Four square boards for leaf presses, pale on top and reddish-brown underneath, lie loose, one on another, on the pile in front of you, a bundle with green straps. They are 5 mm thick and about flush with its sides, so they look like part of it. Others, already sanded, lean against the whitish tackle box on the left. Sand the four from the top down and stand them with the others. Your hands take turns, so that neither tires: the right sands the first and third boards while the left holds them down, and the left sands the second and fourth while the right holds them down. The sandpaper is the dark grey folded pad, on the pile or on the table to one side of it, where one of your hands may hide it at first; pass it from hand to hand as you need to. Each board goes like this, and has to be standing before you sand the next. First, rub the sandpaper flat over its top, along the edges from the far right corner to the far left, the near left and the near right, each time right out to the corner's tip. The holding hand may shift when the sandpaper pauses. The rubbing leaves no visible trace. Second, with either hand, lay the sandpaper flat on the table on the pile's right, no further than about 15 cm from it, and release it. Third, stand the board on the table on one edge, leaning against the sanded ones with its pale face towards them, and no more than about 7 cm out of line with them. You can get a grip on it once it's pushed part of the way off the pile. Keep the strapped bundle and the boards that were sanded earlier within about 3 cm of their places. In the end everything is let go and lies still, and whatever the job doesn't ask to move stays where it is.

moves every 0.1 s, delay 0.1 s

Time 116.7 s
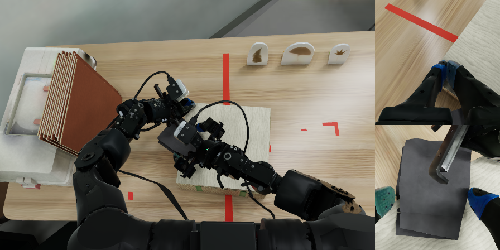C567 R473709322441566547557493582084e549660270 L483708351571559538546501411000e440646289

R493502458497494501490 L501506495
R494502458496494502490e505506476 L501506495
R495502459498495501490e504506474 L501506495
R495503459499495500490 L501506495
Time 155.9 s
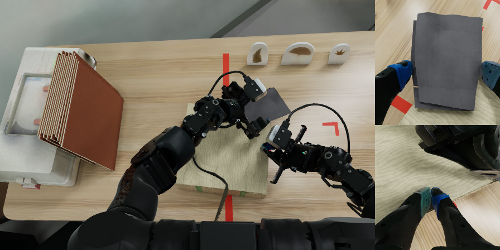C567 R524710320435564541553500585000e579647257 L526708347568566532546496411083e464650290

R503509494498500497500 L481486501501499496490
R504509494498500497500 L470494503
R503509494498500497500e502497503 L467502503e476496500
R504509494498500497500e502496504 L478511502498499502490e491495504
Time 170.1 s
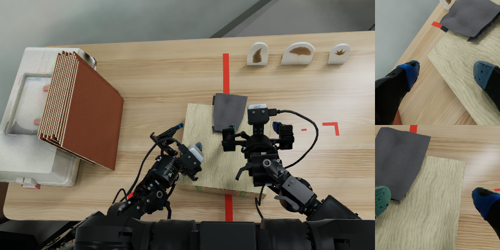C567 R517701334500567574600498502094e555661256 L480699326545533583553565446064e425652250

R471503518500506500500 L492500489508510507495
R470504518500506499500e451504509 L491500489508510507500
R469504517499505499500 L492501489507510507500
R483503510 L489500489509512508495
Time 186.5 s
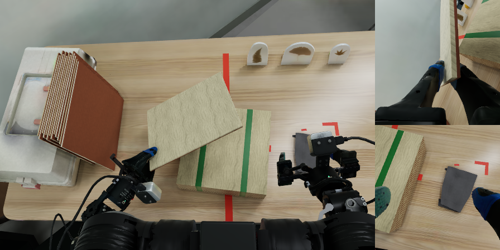C567 R547688310490567573599500514094e569644220 L460685313556512582542581459005e431649226

L483482501492489490496
L483482502492489490496
L483482501492489491496
L483482502492488491496
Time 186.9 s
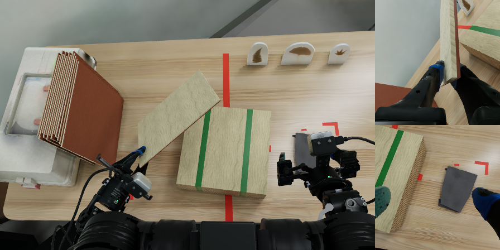C567 R547688310490567573599500514094e569644220 L454682313544520587560566454005e431645221

L484483502493488490496
L484484502493489490496
L483485502492489491496
L482485502492488492496
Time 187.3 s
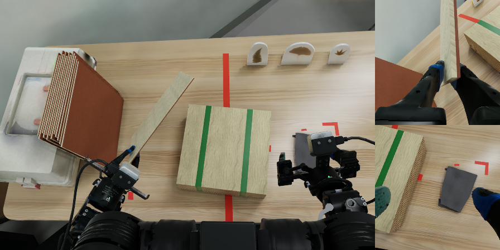C567 R547688310490567573599500514094e569644220 L449680313533531589576547455005e432642217

L483486502493488491496
L483487502493488491496
L483488502493488491496
L483489503493488492496
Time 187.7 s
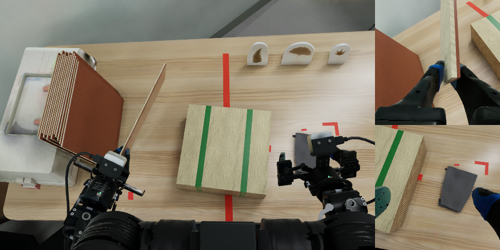C567 R547688310490567573599500514094e569644220 L443679312523542588589527463005e433641215

L482490503493488492496
L482490504493488491496
L481490505493488492496
L481490505494489494496
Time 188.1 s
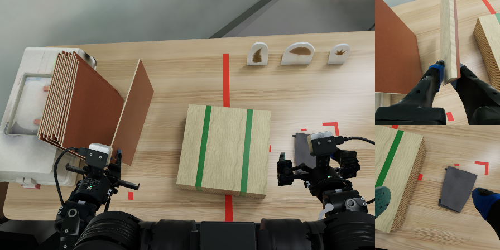C567 R547688310490567573599500514094e569644220 L438680311517555582597507475005e433642216

L483490506496490495496
L485490506498492496496
L489489506501495499496
L488490505501494499496
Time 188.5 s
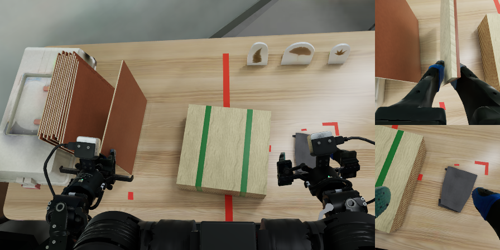C567 R547688310490567573599500514094e569644220 L435680312514562577599498483005e432642218

L487491505499493497496
L485491506498492497496
L485490506499493498496
L488491505501495500496
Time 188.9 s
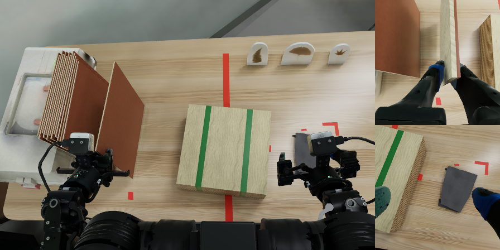C567 R547688310490567573599500514094e569644220 L433680312513567573599489492005e430643219

L490491505504497502496
L492492505504498502496
L492492505504498502496
L492492505504498502496
L492492505504498502496
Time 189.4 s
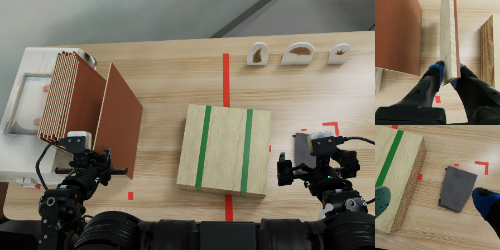C567 R547688310490567573599500514094e569644220 L432679312512567573599489493005e430643220

L494494504503498502496
L496496502
L498497501
L499498501
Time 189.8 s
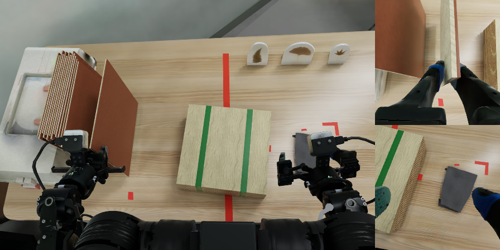C567 R547688310490567573599500514094e569644220 L430678313510566575599491494005e430643220

hold
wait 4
L488503503
L477506505
L471509506500499500496
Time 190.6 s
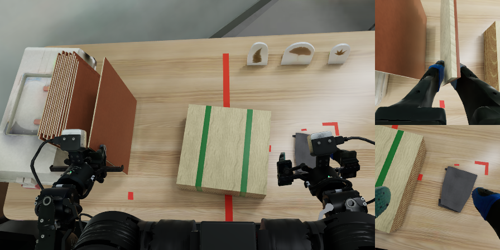C567 R547688310490567573599500514094e569644220 L427678314510565575599491494005e429643221

L473510505
L482512503
L489513501
L497514499
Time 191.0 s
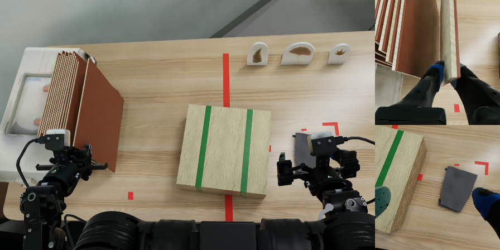C567 R547688310490567573599500514094e569644220 L419682316509564576600492495005e427643223

L500514499
L501509499
L501504499
L500503499499499499514
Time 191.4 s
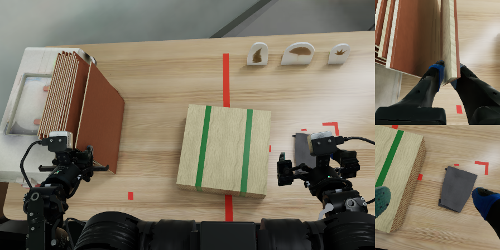C567 R547688310490567573599500514094e569644220 L419685316510565576599492495005e427644224

L500503499499499499508
L500503498499500499505
L501505497
L501504497
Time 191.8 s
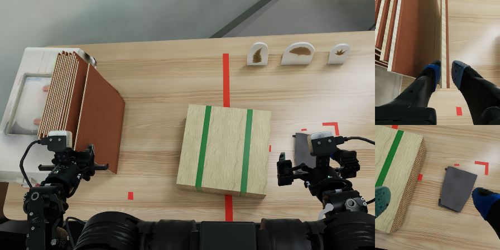C567 R547688310490567573599500514094e569644220 L419684316510564577599491495013e427644224

L500503497
L499497493
L499491488
L498486485
L500485486
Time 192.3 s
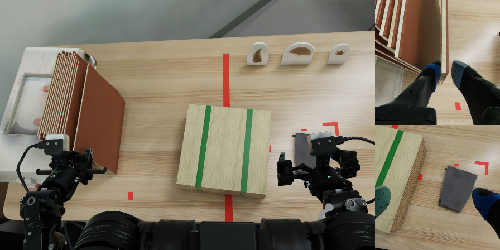C567 R547688310490567573599500514094e569644220 L418682312510564576599490496013e428642220

L508480481500500501521
L517475476500501501521
L522482484500501501540
L519491494500501501540
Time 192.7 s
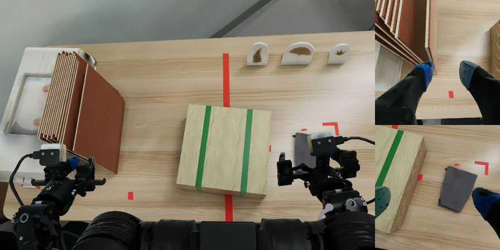C567 R547688310490567573599500514094e569644220 L422675305510564576599490495038e431638214

L517496499500501500540
L515499499499500500531
L513499499499500501518
L511498499500501501506
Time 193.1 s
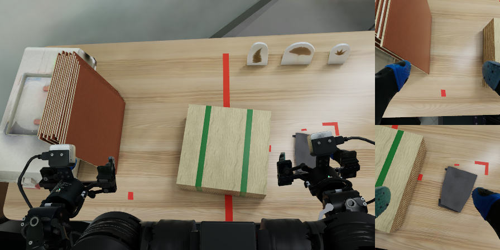C567 R547688310490567573599500514094e569644220 L428673305509564576599491495093e434638212

L509499499
L508499499
L508499499
L508499500
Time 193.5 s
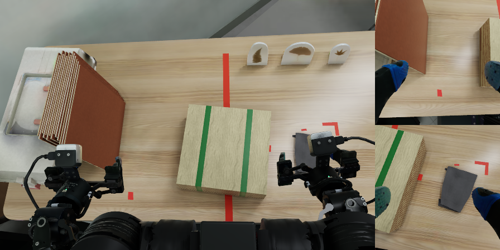C567 R547688310490567573599500514094e569644220 L431673305510564577599491495094e435638211

L505500499
L502500499
hold
hold
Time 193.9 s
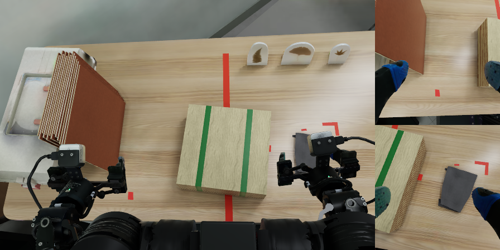C567 R547688310490567573599500514094e569644220 L432673304510564576599491495094e435638211

hold
hold
hold
hold
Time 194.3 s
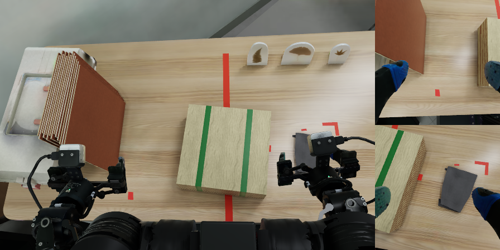C567 R547688310490567573599500514094e569644220 L433673304510564576599491495094e435638211

hold
hold
hold
hold
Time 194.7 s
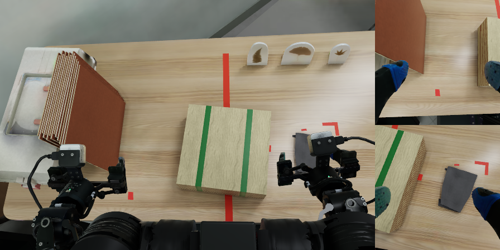C567 R547688310490567573599500514094e569644220 L433673304510564576599491495094e435638211

hold
hold
hold
hold
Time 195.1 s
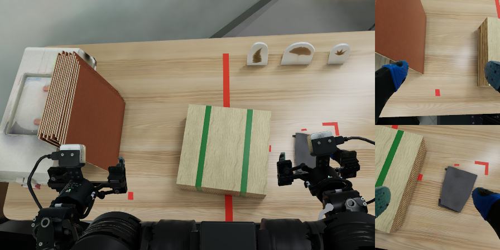C567 R547688310490567573599500514094e569644220 L433673304510564576599491495094e435638211

done
